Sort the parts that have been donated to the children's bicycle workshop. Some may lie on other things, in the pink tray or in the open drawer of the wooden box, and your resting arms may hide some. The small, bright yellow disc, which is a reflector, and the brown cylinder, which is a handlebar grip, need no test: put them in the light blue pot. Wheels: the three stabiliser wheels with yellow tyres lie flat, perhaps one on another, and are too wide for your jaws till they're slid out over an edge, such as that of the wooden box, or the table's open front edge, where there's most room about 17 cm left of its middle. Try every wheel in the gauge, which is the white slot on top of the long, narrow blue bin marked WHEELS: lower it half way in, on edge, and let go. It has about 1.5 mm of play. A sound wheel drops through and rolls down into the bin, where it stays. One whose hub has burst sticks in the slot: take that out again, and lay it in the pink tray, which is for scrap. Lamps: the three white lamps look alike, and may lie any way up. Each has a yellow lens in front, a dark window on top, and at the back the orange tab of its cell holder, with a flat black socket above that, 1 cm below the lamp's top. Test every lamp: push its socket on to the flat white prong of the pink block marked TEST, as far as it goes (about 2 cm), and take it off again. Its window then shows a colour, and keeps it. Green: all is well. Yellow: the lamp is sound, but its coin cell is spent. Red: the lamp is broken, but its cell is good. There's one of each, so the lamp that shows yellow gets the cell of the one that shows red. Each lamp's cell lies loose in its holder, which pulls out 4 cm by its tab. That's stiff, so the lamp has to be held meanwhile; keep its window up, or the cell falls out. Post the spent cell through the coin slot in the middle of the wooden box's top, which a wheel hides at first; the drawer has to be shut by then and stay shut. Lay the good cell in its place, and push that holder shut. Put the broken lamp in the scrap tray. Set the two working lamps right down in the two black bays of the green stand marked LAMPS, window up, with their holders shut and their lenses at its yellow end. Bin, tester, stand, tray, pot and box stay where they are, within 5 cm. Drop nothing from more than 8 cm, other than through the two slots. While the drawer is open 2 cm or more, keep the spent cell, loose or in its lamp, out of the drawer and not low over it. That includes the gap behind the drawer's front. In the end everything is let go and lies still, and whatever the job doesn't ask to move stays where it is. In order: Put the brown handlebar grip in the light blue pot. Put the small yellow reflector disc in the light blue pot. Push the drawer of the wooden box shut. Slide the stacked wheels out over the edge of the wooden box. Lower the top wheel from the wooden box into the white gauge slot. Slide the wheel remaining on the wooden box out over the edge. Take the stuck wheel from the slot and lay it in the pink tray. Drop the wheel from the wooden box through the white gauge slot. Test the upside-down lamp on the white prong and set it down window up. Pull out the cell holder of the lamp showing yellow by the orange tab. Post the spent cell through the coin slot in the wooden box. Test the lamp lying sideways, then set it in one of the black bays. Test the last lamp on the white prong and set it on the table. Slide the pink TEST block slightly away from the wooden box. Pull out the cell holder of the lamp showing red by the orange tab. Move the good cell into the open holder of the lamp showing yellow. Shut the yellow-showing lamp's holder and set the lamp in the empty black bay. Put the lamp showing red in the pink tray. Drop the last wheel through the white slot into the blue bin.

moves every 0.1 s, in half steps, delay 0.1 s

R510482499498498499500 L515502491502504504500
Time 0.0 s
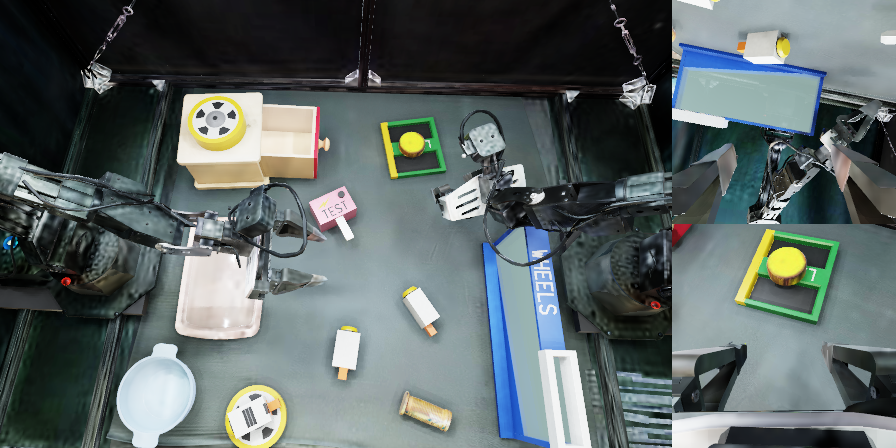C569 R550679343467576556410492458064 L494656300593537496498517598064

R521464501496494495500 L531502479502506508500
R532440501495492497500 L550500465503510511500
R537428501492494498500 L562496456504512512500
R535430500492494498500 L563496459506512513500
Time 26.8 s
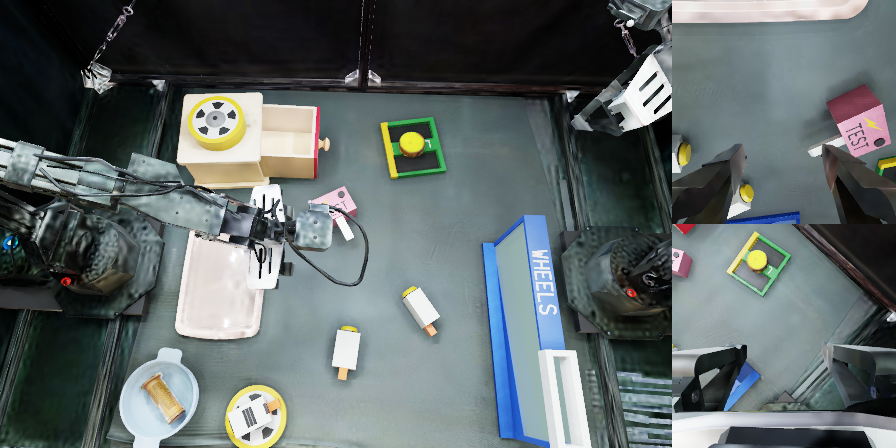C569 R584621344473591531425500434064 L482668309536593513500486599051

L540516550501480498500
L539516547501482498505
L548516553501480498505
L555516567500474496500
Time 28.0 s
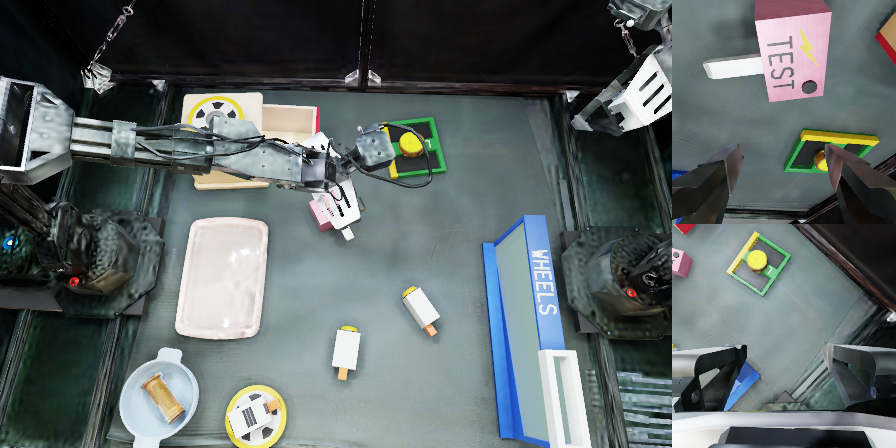C569 R584621344473591531425500434064 L506668335539588528460489591056

L537514551501482498500
L536514552501482498505
L544514555500478496505
L551514566500474496500
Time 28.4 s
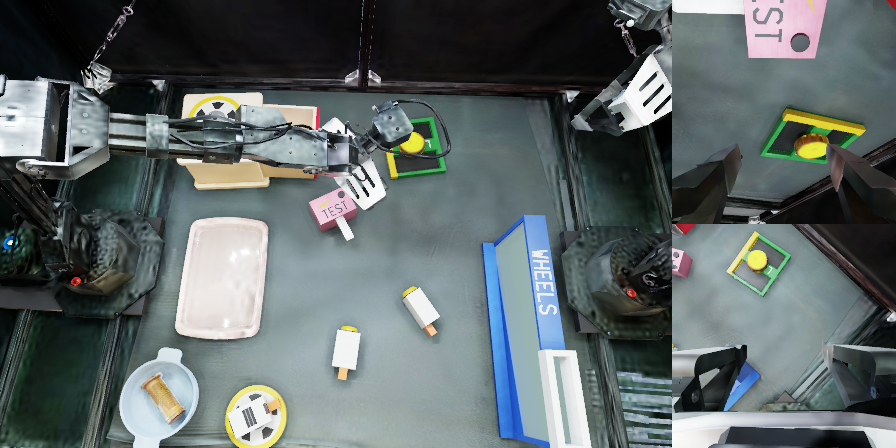C569 R584621344473591531425500434064 L514668344540586533448491585059

L537512551501482498500
L538512553502482497500
L544510558500478496500
L551512566499474495500
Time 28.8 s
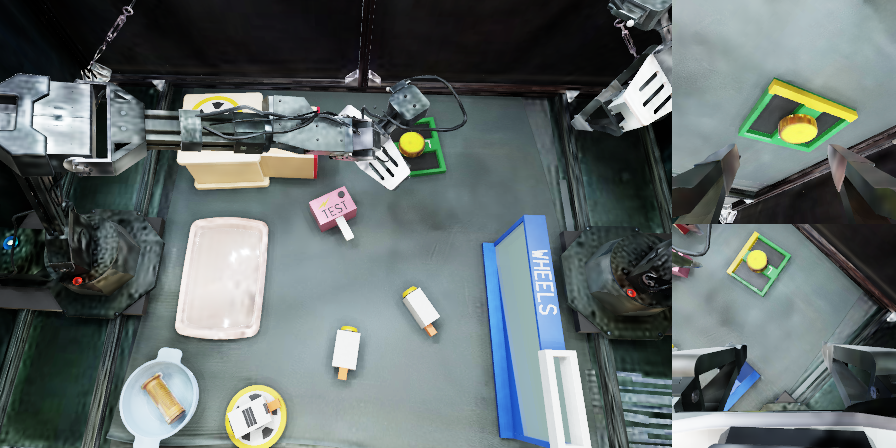C569 R584621344473591531425500434064 L522668353539584538437494578060

L534510551499480497500
L534510551502482497500
L540508550502482497500
L539510552502480497500
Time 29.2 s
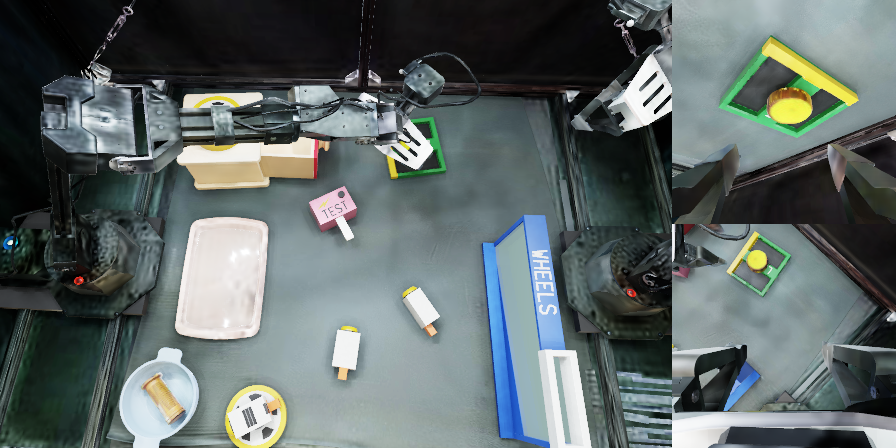C569 R584621344473591531425500434064 L530668361537583542428497569060

L527512544501484498500
L519520535501488498500
L513526524500492500500
L509532520500494500500
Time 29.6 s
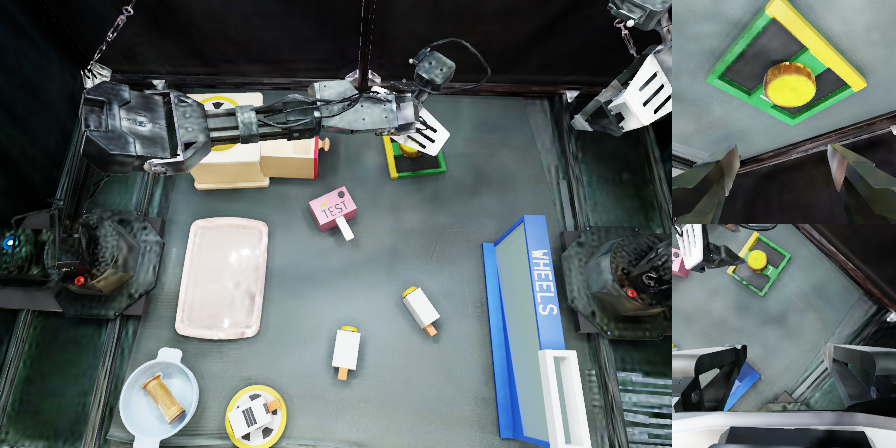C569 R584621344473591531425500434064 L535669367536581545422500562060

L507528519
L507524516502496501500
L503522514
L501524510
